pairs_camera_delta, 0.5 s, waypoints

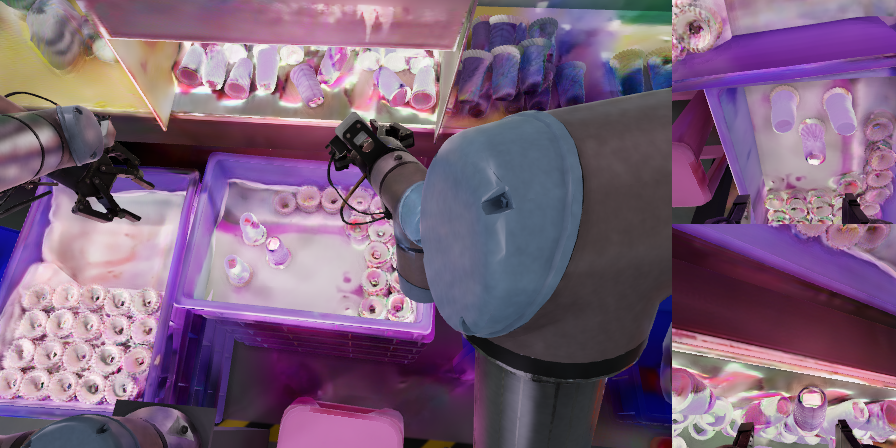R 39 -167 802, -28 -53 80, -94 32 -11, 56. L -355 -41 816, 59 45 67, 22 -89 40, 62. Camera 751, -4 -42 -91

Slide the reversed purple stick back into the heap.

done
